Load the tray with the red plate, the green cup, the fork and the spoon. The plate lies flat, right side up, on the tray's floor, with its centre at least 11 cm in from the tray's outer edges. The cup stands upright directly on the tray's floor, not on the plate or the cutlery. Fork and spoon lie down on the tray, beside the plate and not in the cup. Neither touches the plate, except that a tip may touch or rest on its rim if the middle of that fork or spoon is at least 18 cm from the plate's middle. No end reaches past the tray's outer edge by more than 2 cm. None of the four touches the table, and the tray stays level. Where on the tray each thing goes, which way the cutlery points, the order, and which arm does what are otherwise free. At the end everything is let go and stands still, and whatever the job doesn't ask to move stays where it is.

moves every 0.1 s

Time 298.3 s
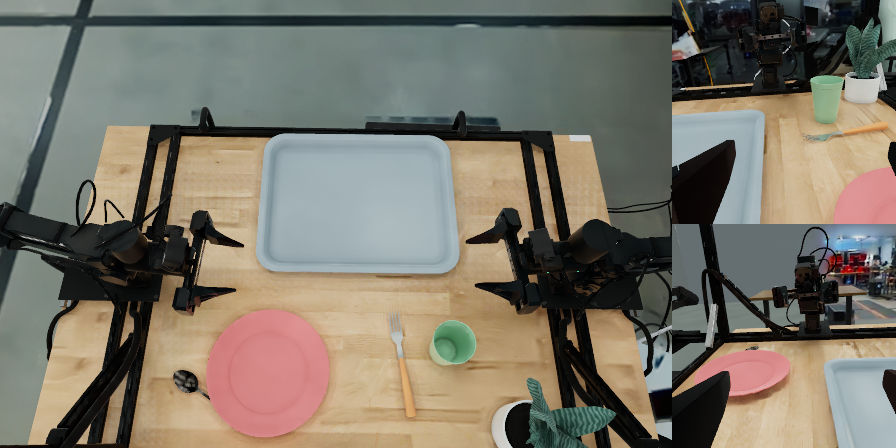C566 R564706326400500490490510599080 L457713328600505493492508401080

R500504495500501494460 L499502499505505503500
R500507489500502489460 L498503497510511506500
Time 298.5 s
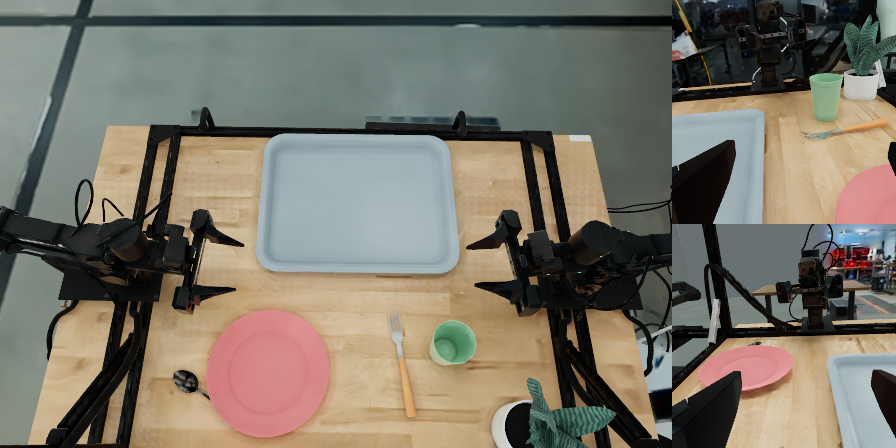C566 R564707325401505490491510599058 L457713328599508489488511401080

R500508488499503487463 L497504496514514506500
R500509487498503486482 L497505495514514505500
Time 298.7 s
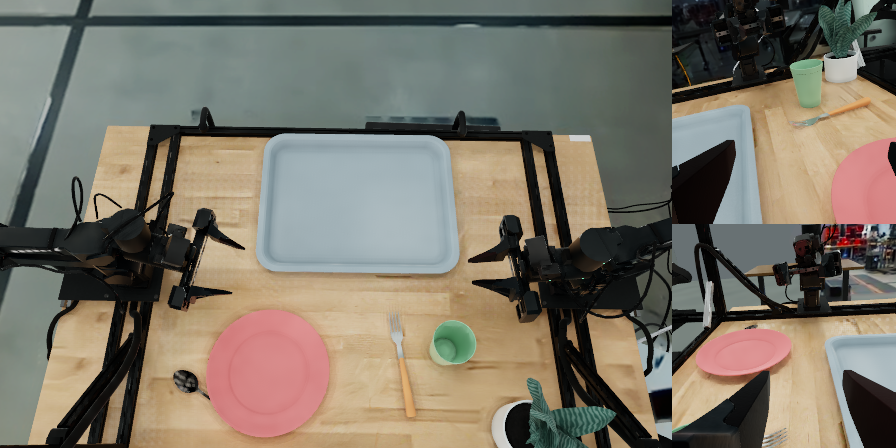C566 R564709322401514492494512599034 L456714327597514480477520405080

R501508487498502486493 L497506496515514504500
R501508488498502486500 L496506495515514503500
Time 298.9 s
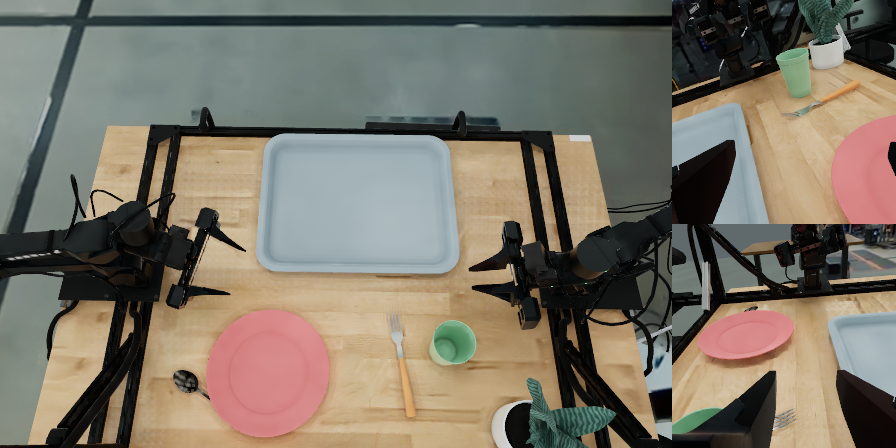C566 R564710320403524493497514599031 L456715326594519473468530410080

R500508489497502487500 L495506494515514501500
R500508490497502486500 L494508493515514501500
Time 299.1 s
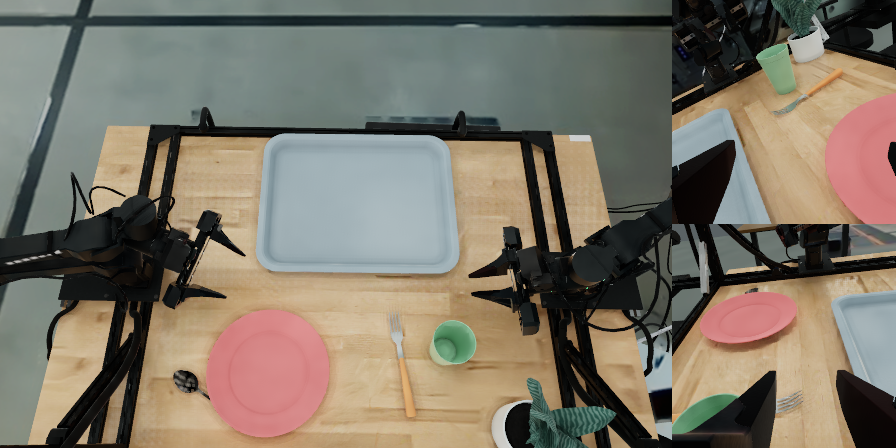C566 R564712317406533494499516599031 L455716325591523466460538417080

R500507491497502486500 L493510493515514501500
R501506491497502486500 L493510493515514500500
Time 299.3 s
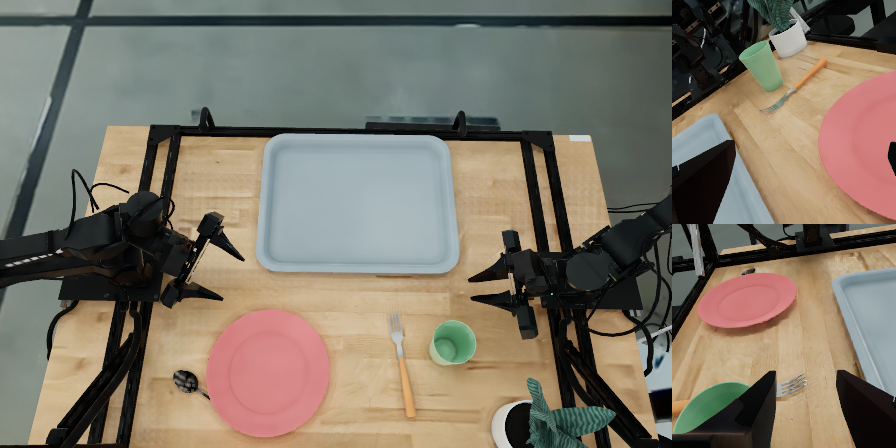C566 R564713316409542494502518598031 L454718323588527460452547426080

R501506492497502487500 L493511492515514500500
R500506493498502486500 L492512492515514500500
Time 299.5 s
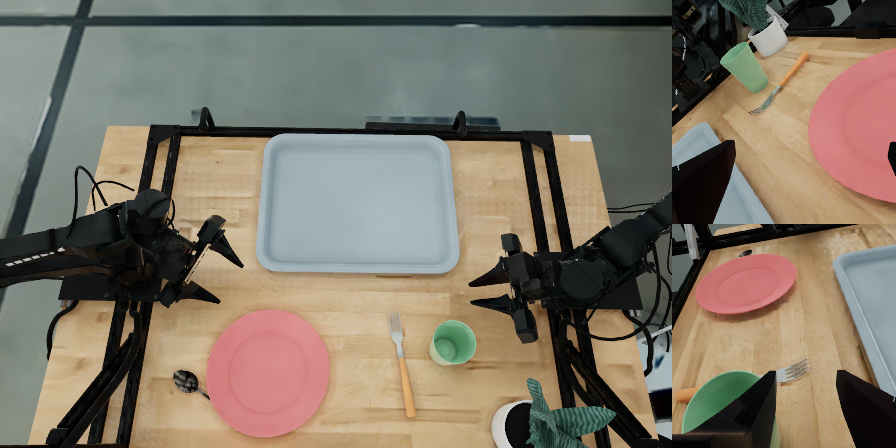C566 R564714314414550495505519598031 L453720322584532455445554436080

R500507494498502486500 L492513491515514500500
R500506494498502486500 L492514491515513500500
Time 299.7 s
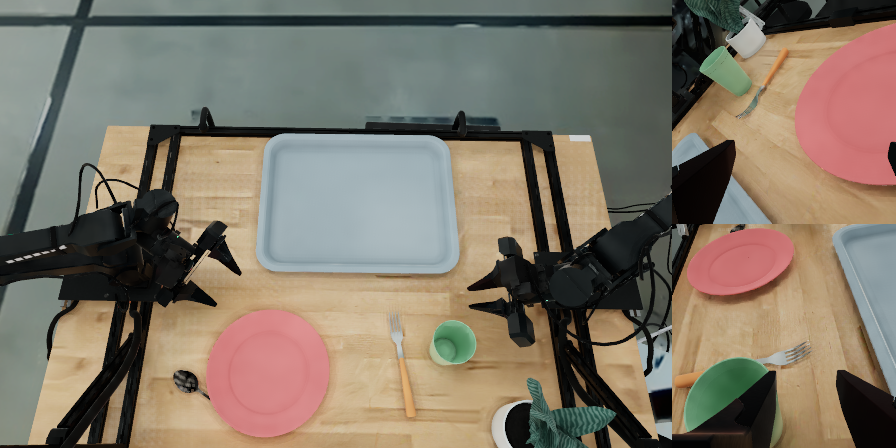C566 R563716313420559496508519598031 L451723319579537451440560448080

R501507493498502486500 L492513490515513499500
R500506494498502487500 L492514490515513499500
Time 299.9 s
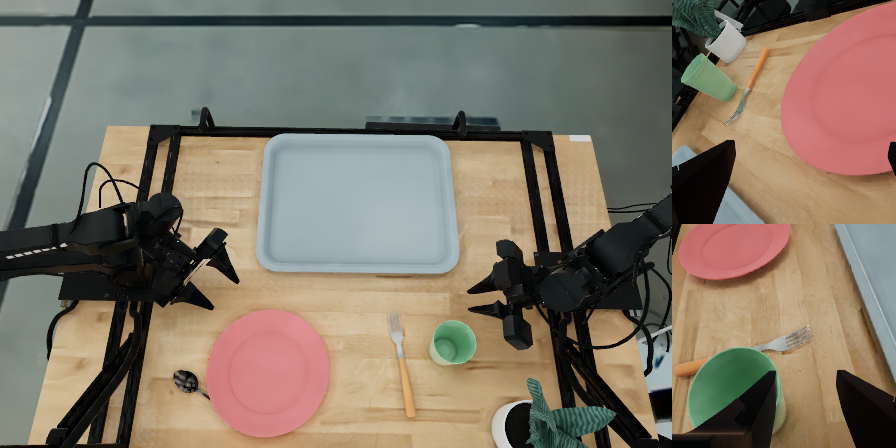C566 R563717311425567496512519597031 L450725317575542448436565460080

R500507494498502486500 L493514491515513499500
R500507494499502486500 L493514491516513499500
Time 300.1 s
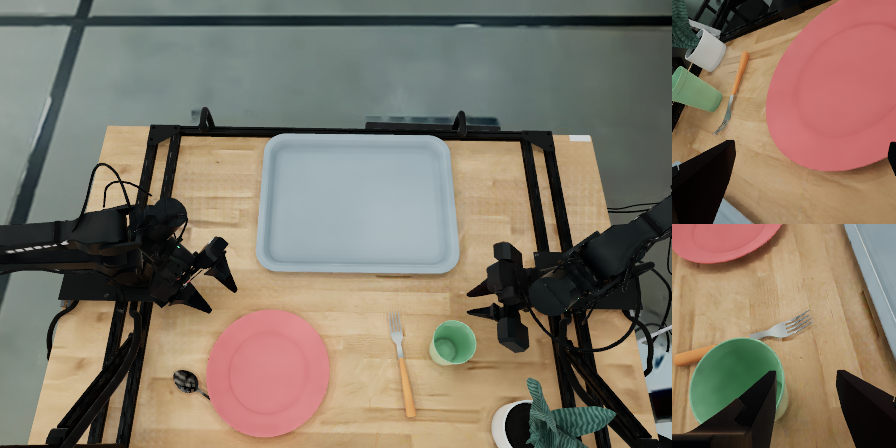C566 R563718310432573496515519597031 L448728315570547446433569473080

R501507494499502486500 L494513491516513498500
R500507495499503487500 L495514491516513497500
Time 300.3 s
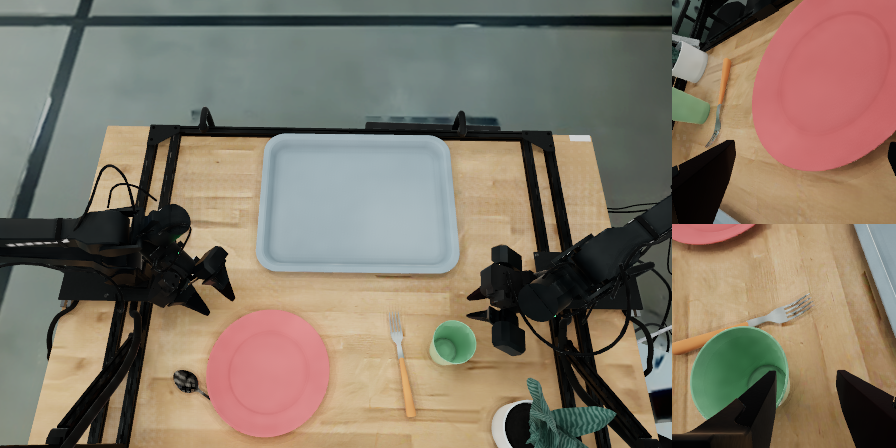C566 R563719309440580497519518597031 L447731313566552446432572487080

R500507494498503487500 L496513491515513496500
R500507495499502486500 L496513491515513496500
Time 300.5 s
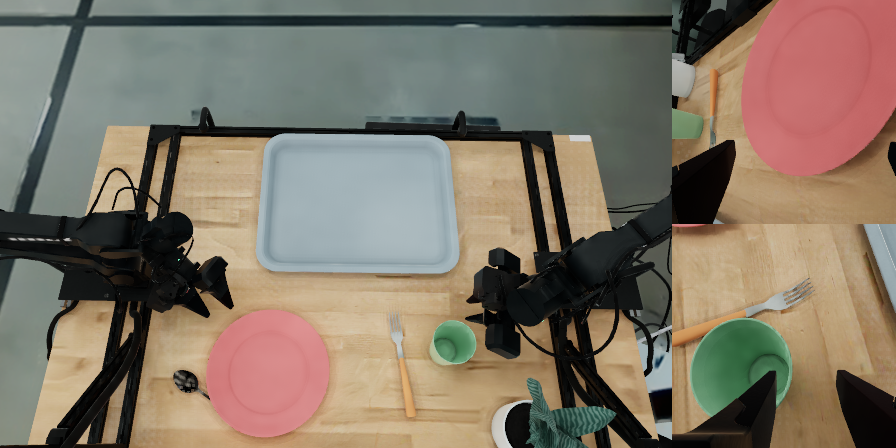C566 R563720308447585497522517596031 L446733311562556445433575501080

R500507495499502486500 L498512492515512496500
R500507495499502487500 L499512492515512495500
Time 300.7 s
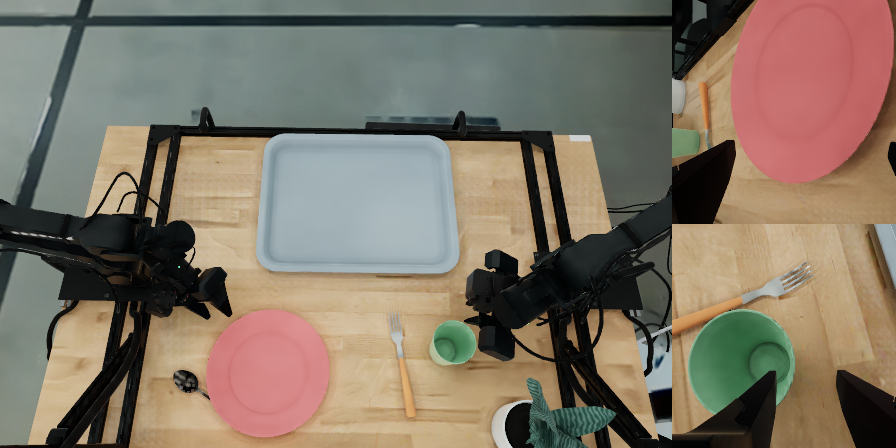C566 R563722307456590498525515596031 L446736309559560446436576515080

R500506497499501492500 L500507496509507497500
R500505497499501493500 L500506497508507496500
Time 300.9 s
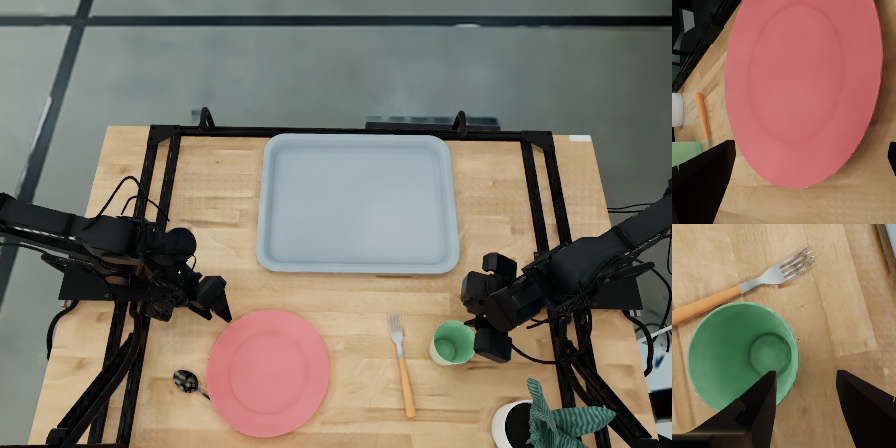C566 R563723307461592497527514595031 L446737308558562447439576523080

R500505497499502492500 L501506496509507495500
R500506497499501491500 L501507495509508495500
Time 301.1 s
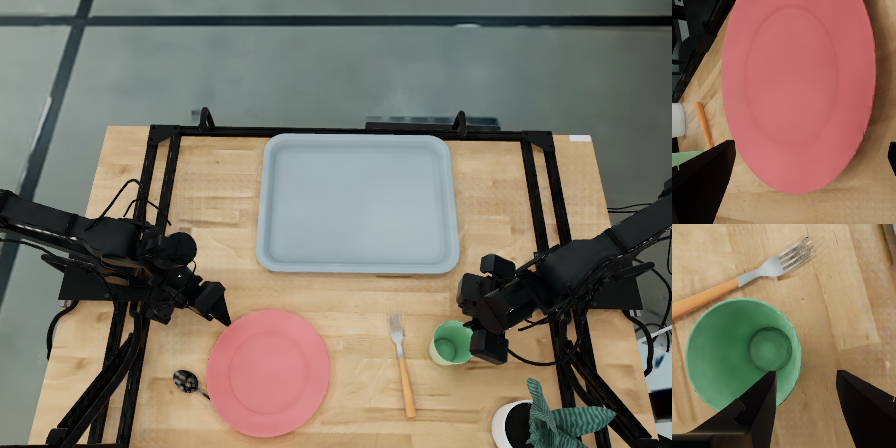C566 R563724306466594497529513595031 L446738307557563448444576531080

R500503498499501495500 L501504498505504497500
R500502499499501496500 L501503498503504498500
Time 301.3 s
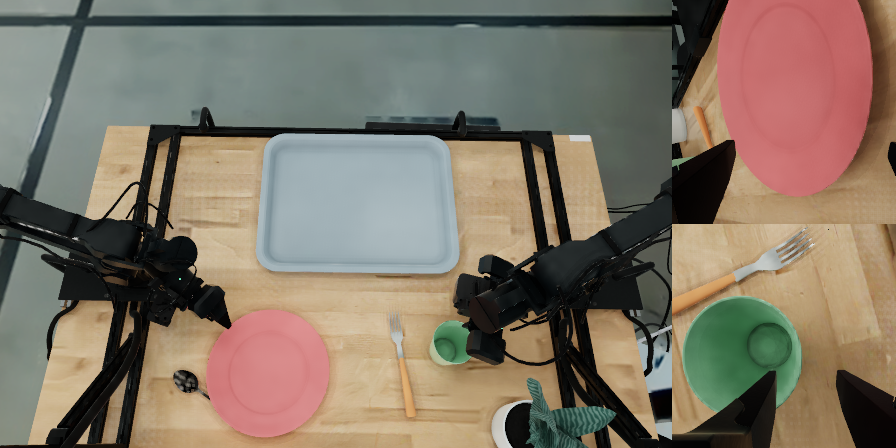C566 R562724306469595497530513594031 L446739306557564449445576535080

R500502499499501496500 L501504497504504498500
R500503499499501495500 L502504497505505497500
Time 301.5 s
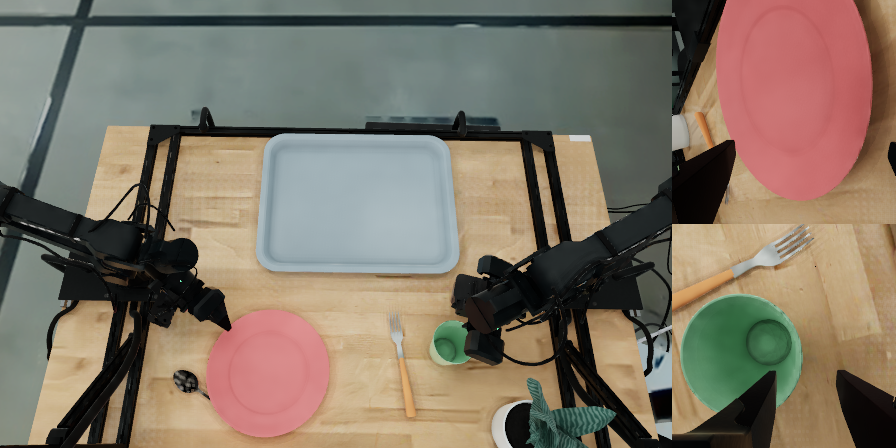C566 R562725306472596497531512594031 L446739305556565449448576539080

R499504499499501495500 L502504497505505496500
R500504498499501494500 L502503497505505496500
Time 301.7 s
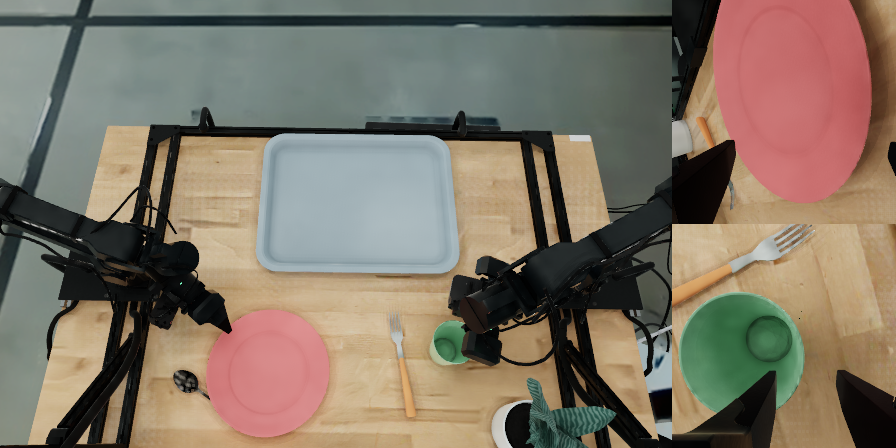C566 R562726305476597496532512594031 L447740305556565449452576543080

R500502499499500496500 L501503498503503498500
hold
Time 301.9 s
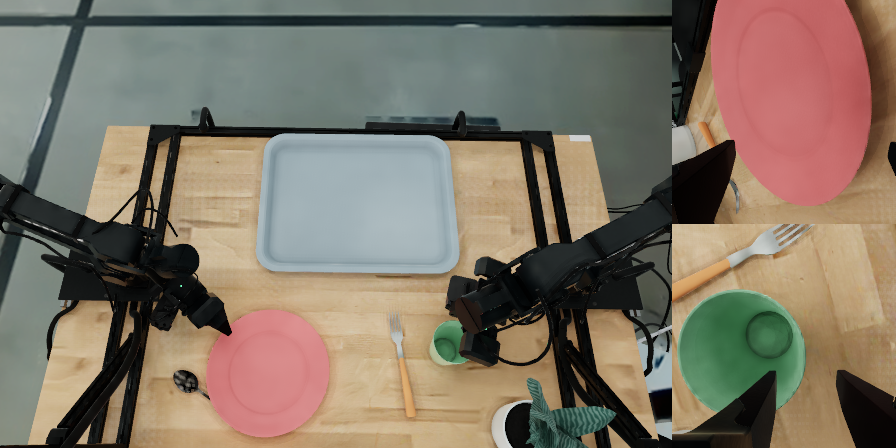C566 R562726305478598496533512594031 L447741304556565449454576546080

hold
hold
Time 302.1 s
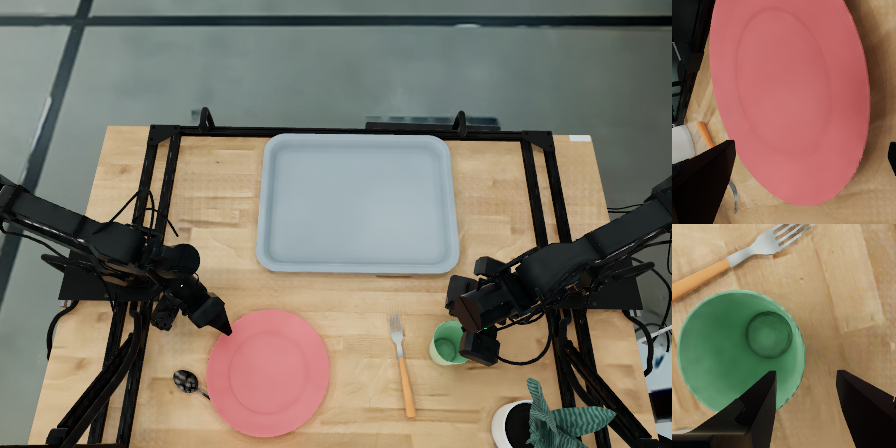C566 R562726305478598495533512594031 L447741304556565449453576546080

hold
hold
R498506500 L505505496
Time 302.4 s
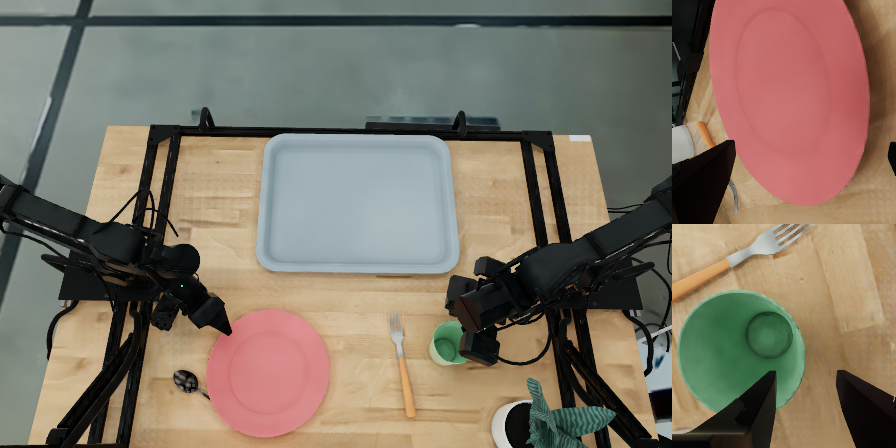C566 R562726305478598495533512594031 L447741304556566449453576546080

R496511500 L509511492
R496512500 L509510492
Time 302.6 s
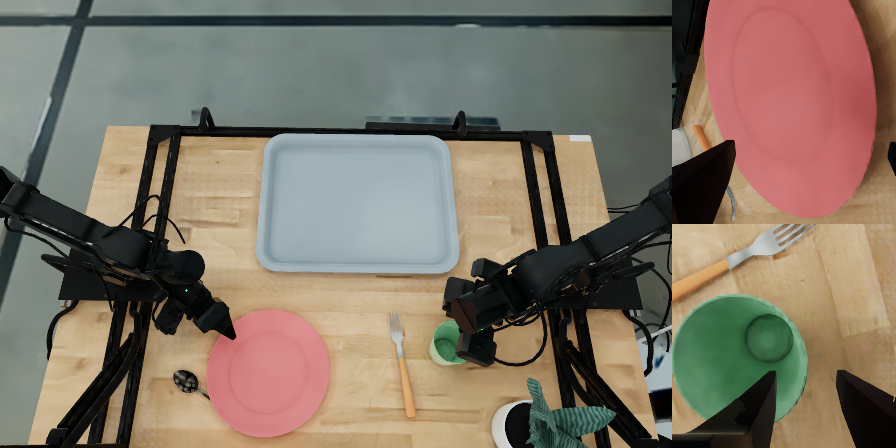C566 R561728305478598495533512594031 L449744302555566449453575546080

R497510499 L507508494
R497510499 L506507494
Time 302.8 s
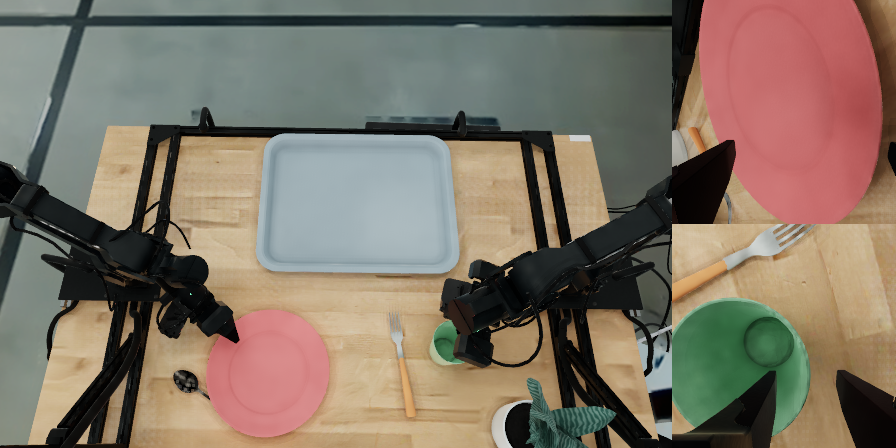C566 R560730305478598495533512594031 L450746301555566449452575546080

R498509500 L505506495
R499508500 L505504496
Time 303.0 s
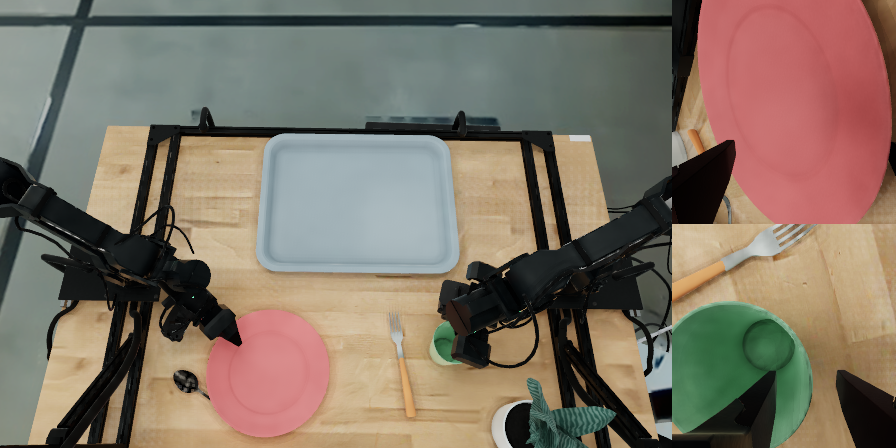C566 R560732305478598495533512594031 L451747300555566449453575546080

R498505500 L504504497
R499505500 L504503497
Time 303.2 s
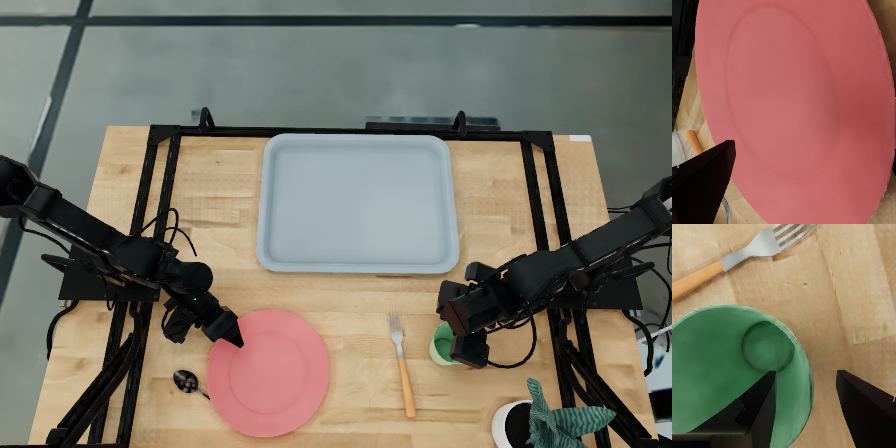C566 R560733305478598495533512594031 L452748300555566449452575546080

R499505500 L503503498499500499500
R499505499 L502504498
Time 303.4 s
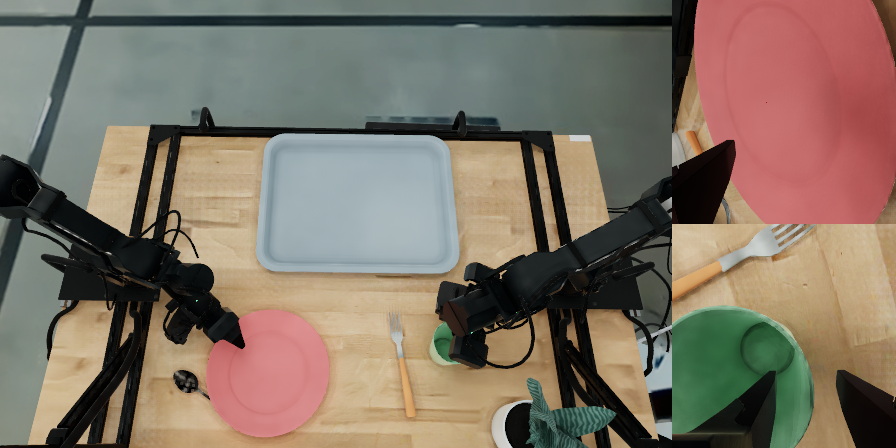C566 R559734305478598495533512594031 L452748299555566449453575546080

R499504499 L503503497
R500503500 L502502499
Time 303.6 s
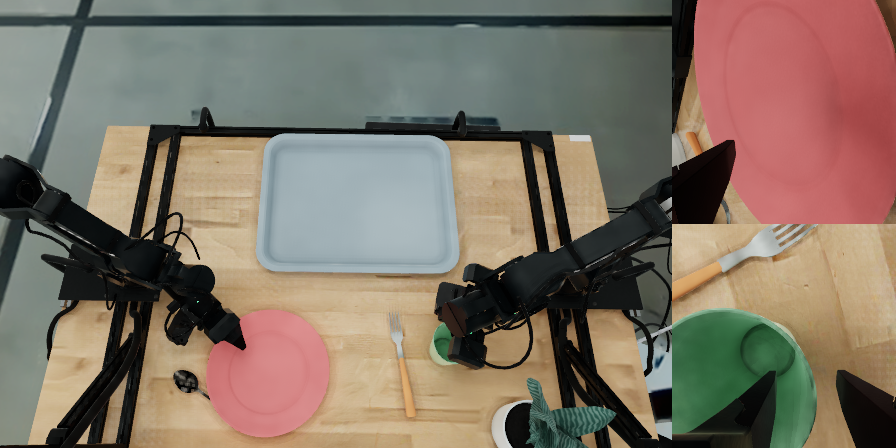C566 R559735305478598495533512594031 L453749299555565449453576546080

hold
hold
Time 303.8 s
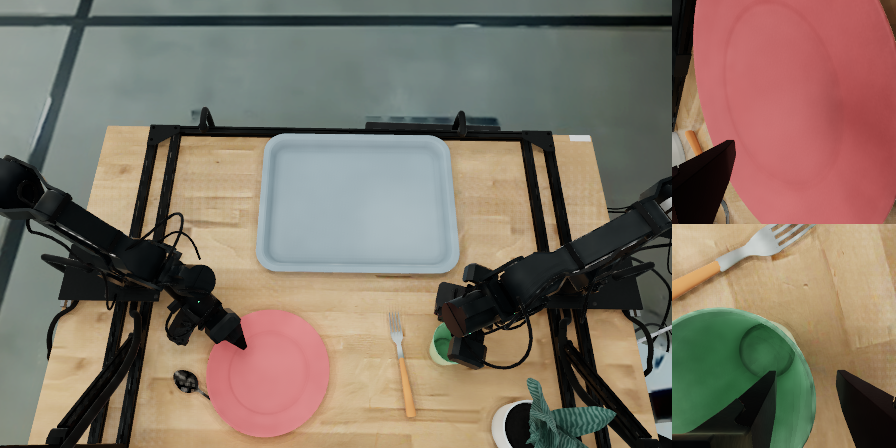C566 R559735305478598496533512594031 L453749299556566449453575546080

hold
hold
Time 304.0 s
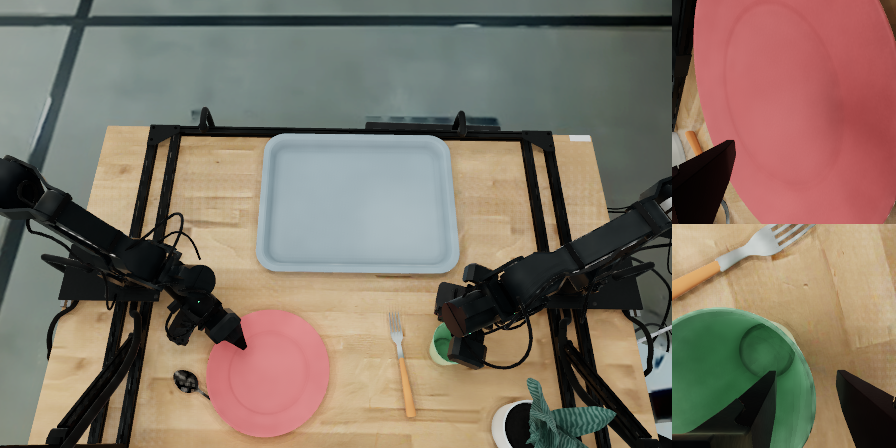C566 R559735305478598495533512594031 L453749299556566449453576546080

R500500500500500501469 L499500500500500500460
R500500500500500500469 L498500501500500500460
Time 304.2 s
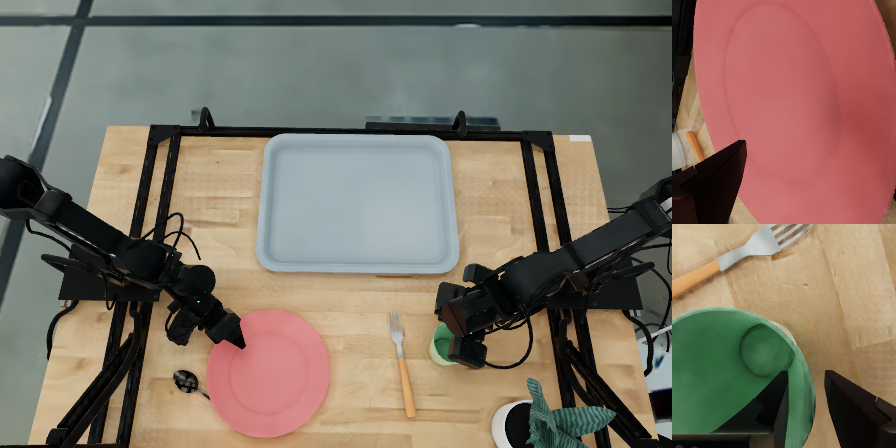C566 R559735305478597495533512594012 L453749299555566449453575546058

R500500500500500500482 L498500501500500500460
L499500502500500500460
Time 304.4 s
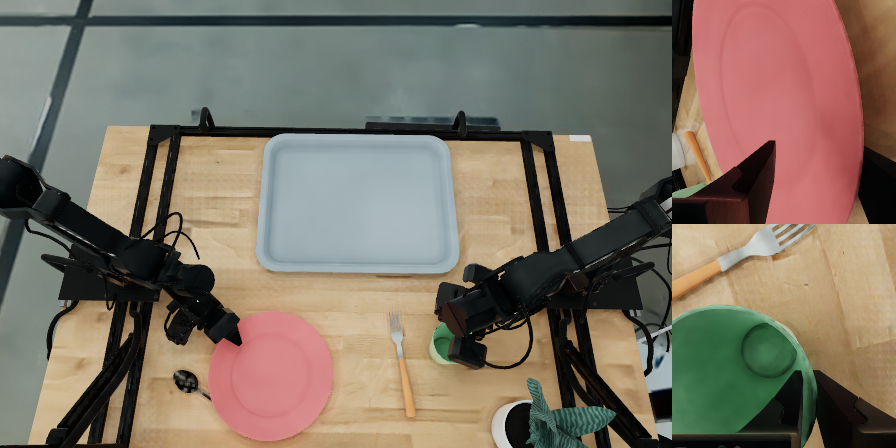C566 R559735305478597495533512594005 L452749299555566449453575546029

L499500502500500500464
L499499501500500500479
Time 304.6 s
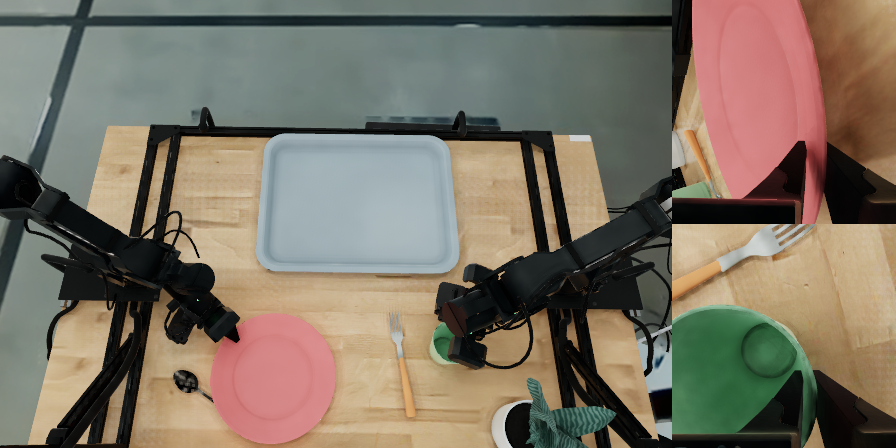C566 R559735305478597495533512594005 L452749300556565449453576545007

R499497500 L498499501500500500495
R500494501 L498500501501500500495
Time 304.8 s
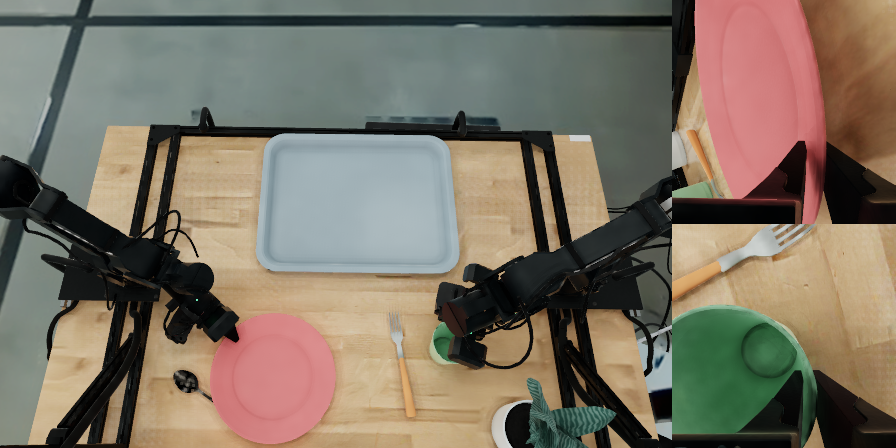C566 R559735305478597495533512594005 L452748300556565449453576545007

R499491501 L498498501501500500495
R500490501 L498497502
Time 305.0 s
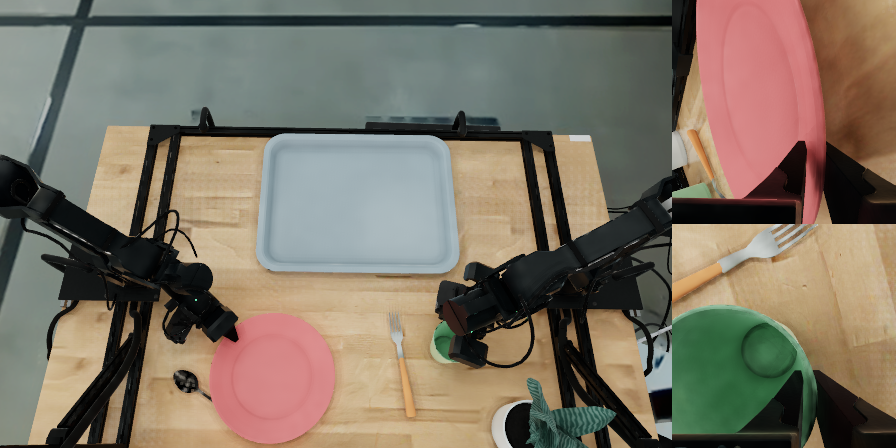C566 R559733305478598496533512594005 L452748300556566449453575546007

R500489501 L498494501
R500487501 L499493501
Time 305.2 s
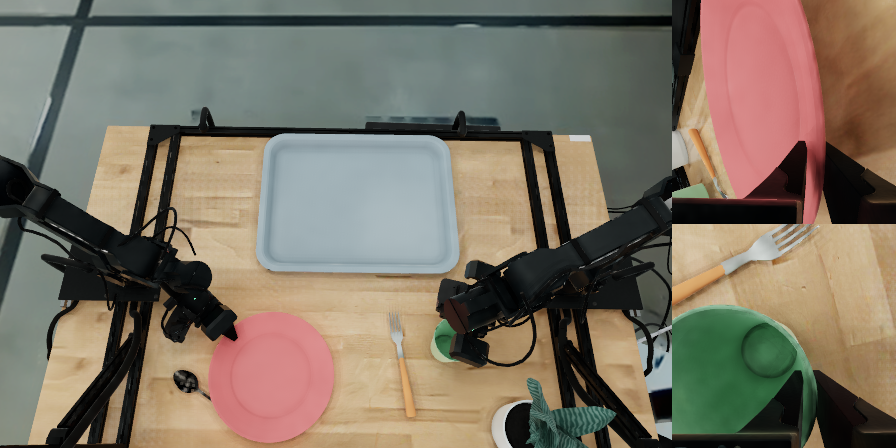C566 R559731306478598496533512594005 L452747300556566449453575546006

R500486504 L501487501495500496495
R499485508 L502484502491500491495
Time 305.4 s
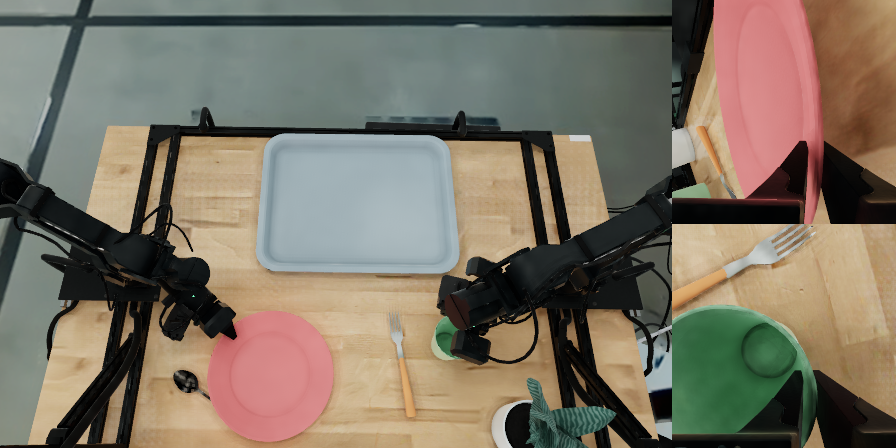C566 R559728307478597496533512594005 L452744300558562447455579543005

R498484511 L505481509489500488496
R499483511 L509480515489500488497
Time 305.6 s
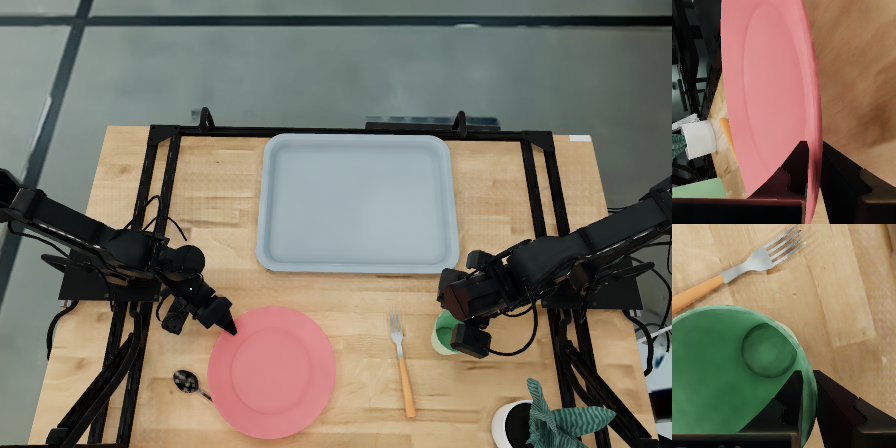C566 R559725309478597496533512594005 L453740303563553443461585536005

R499489507 L507487510494500492497
R500496502 L502495502498501497497
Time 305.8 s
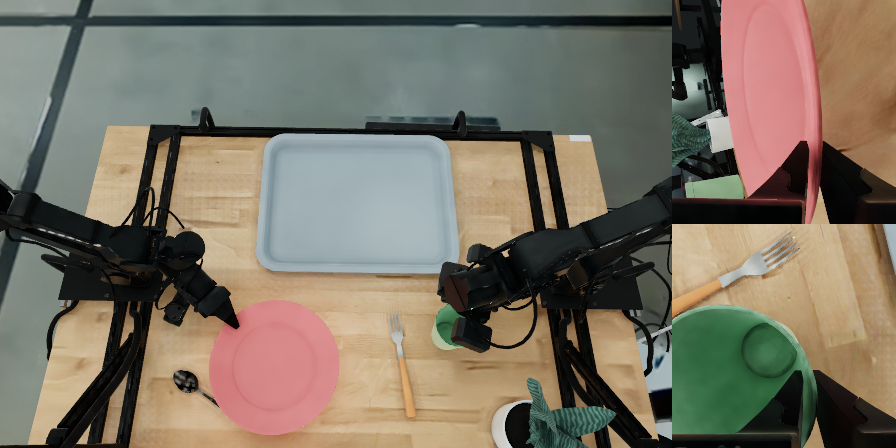C566 R559723310478597496533512594005 L454738304565547440467588534005

hold
hold
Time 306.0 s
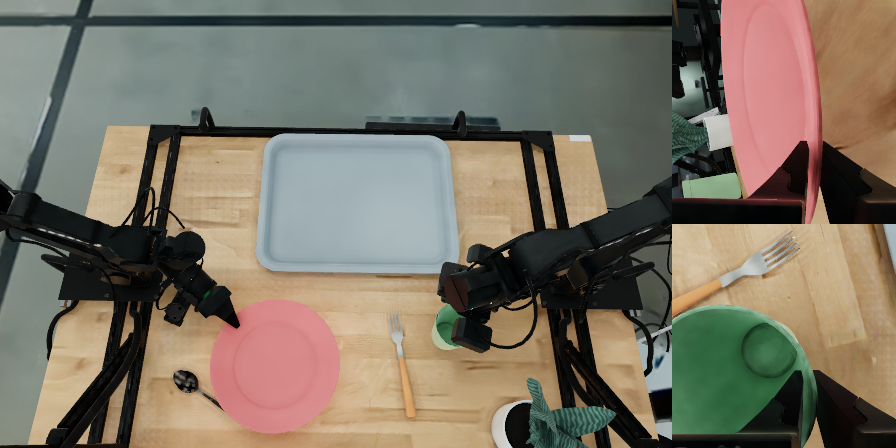C566 R559723310478597496533512594005 L454738304565548441466588533005

hold
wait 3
R498496510501504500496 L507497513500495501497
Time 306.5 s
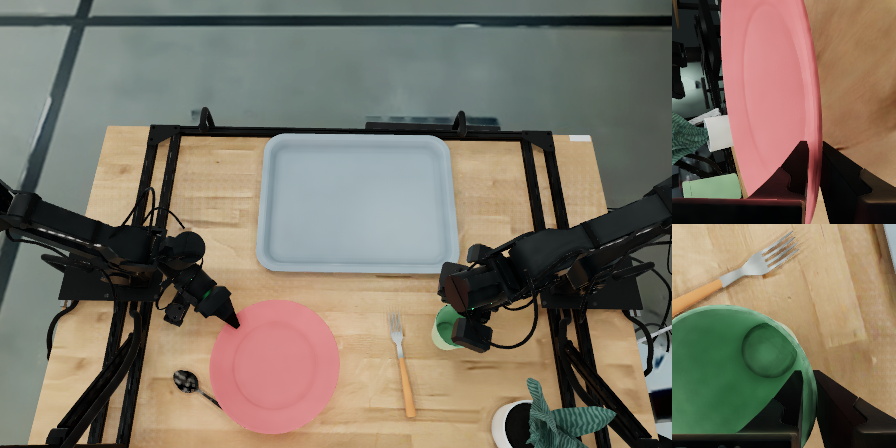C566 R559723311478597496533512594005 L454738305565548441466588533005

R497492519501507501496 L515495527499490502497
R498492519500507501496 L514495526498490503497
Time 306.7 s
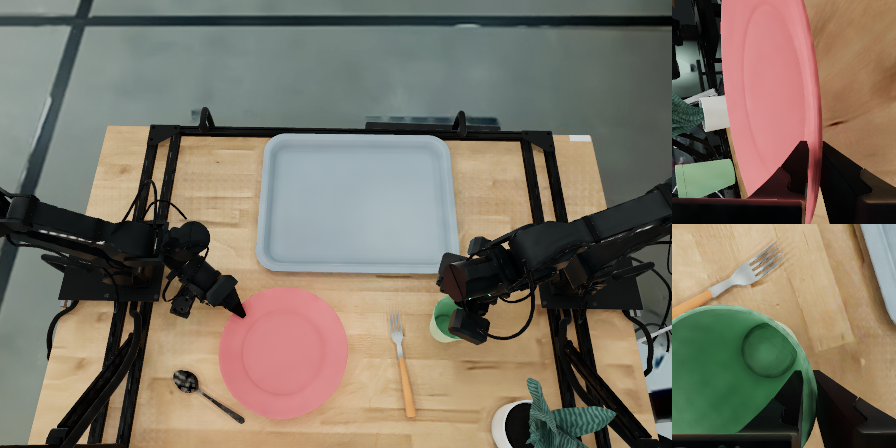C566 R558721315477597497538511592005 L458737311569548446462588530005

R498494519499507502496 L513495527498491502497
R497495521499508502496 L514496530498490501497
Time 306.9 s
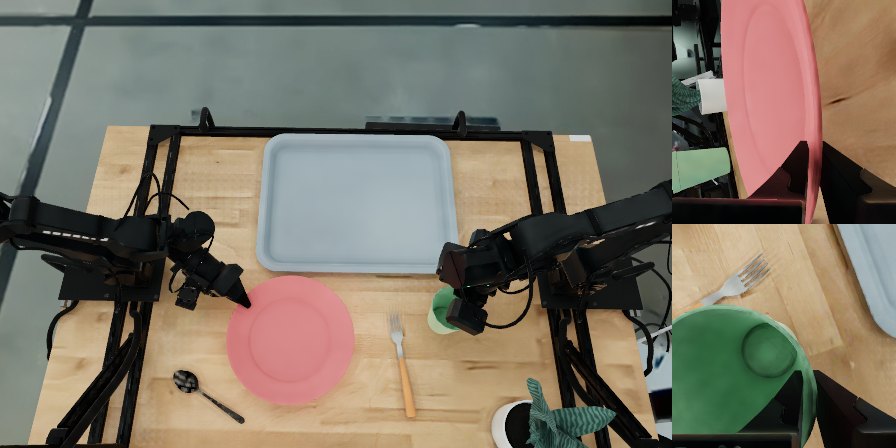C566 R558720317476597498541512590005 L459736314570549448459587527005

R496496525500509502496 L515495535498488501497
R497497517500506502496 L510497523499492501497
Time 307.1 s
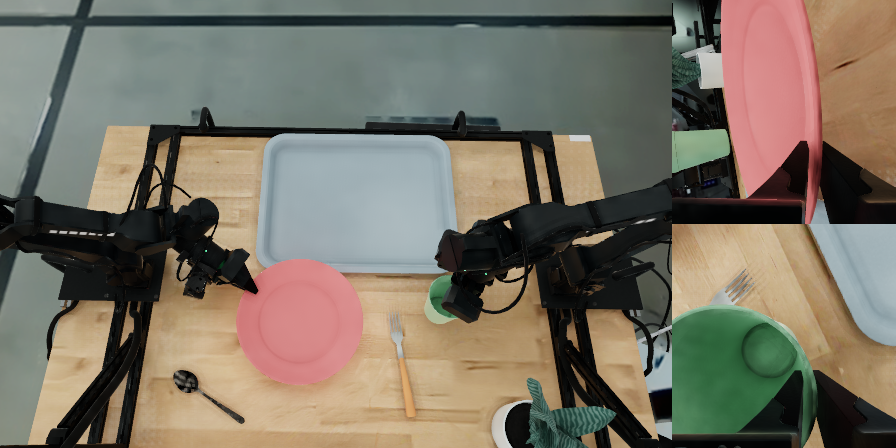C566 R557720323475597499548513587005 L463735322575548454457588522005

R498498515500506502496 L509496523498492500497
R498498517499508503496 L510497529498490499497
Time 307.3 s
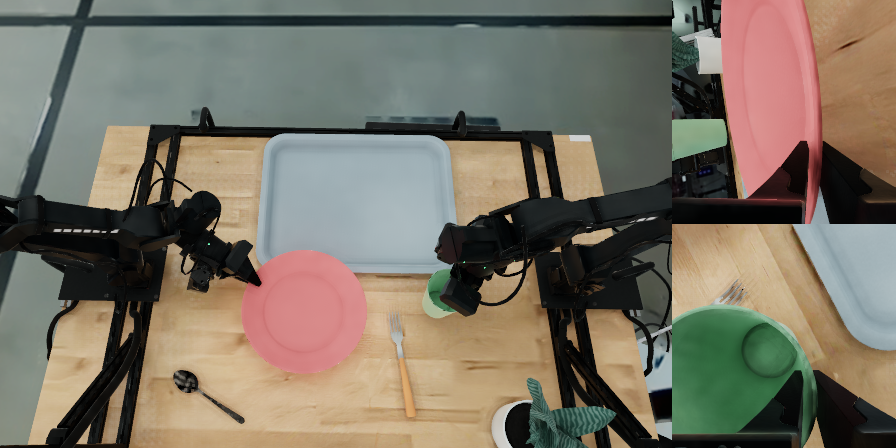C566 R556719326473596500551514585005 L464734327577548458456588518005

R497498522499510504496 L512495536498487499497
R498499514500506502496 L508497522499492499497
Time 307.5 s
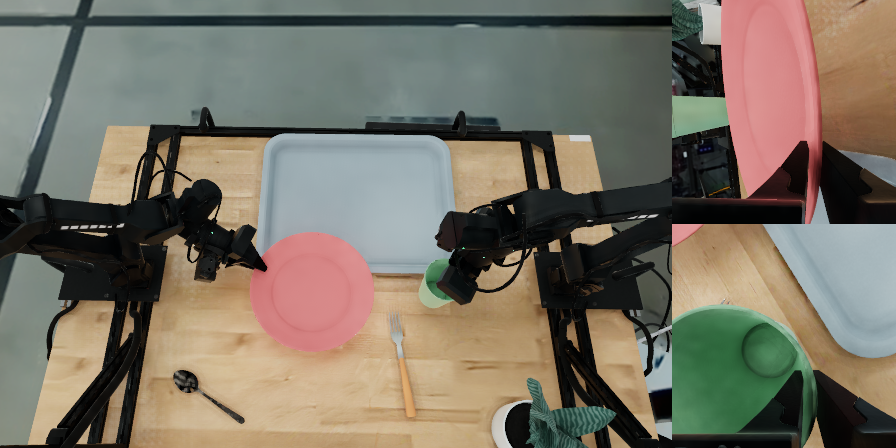C566 R556719330471596502556516581005 L467733334581547464455588514005

R498499513500506502496 L507497523499491499497
R497499516500508503496 L509496529499489498497
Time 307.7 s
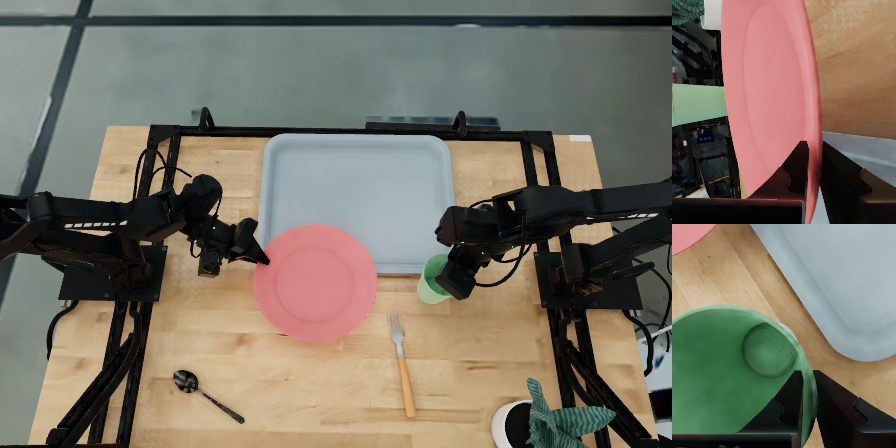C566 R556719331470595502557516580005 L468733336582546467455589512005

R498500519500510504496 L510495533499487497497
R498501519500511503496 L511496533500486497497
